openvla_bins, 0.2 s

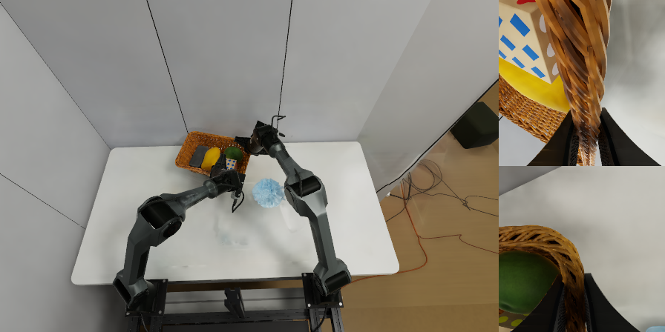R 3 -64 1105, -22 19 96, 92 36 14, 11. L -139 29 1046, -36 -8 93, -22 98 -1, 14. Camera 1020, -1 -54 -84

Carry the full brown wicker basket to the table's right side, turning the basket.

145 133 103 129 139 146 0 137 122 110 128 140 145 0
